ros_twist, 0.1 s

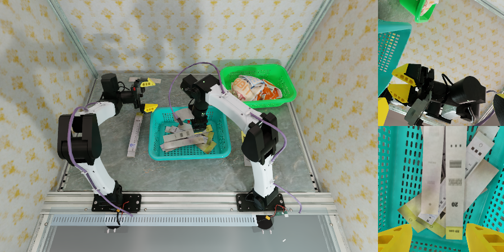R 300 -25 144, -7 16 -98, 97 24 -3, 50. L 411 152 212, 13 -99 -5, 50 3 86, 93. Camera -112 3 855, 50 -1 -87, 0 -100 0

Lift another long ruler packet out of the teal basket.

right_twist: {linear: {x: 0.021, y: -0.078, z: -0.128}, angular: {x: -0.34, y: -0.01, z: 0.01}}
right_gripper: {position: 0.049}
left_twist: {linear: {x: 0.000, y: 0.000, z: 0.000}, angular: {x: 0.00, y: 0.00, z: 0.00}}
left_gripper: {position: 0.093}
